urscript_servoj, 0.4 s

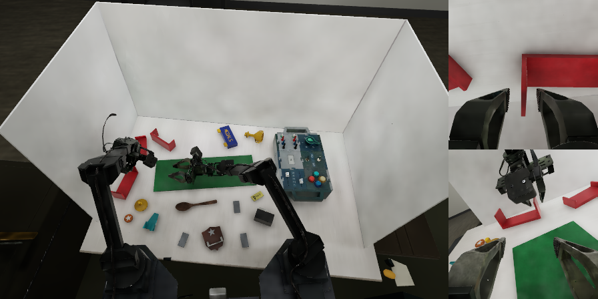R joints 32 56 -5 118 59 -124, 410 184 83, 10 99 -14, 90 -15 -40, 66. L joints 4 35 7 26 45 90, 463 395 52, 9 33 -94, -97 25 0, 33. Camera -167 -8 1059, 57 -4 -82, -6 -100 1
servoj([0.5666, 0.9830, -0.0874, 2.0631, 1.0300, -2.1616]) # right
rq_move(0) # right
servoj([0.0730, 0.6032, 0.1150, 0.4602, 0.7839, 1.5711]) # left
rq_move(127) # left

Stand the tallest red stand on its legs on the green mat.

rq_move(255) # left
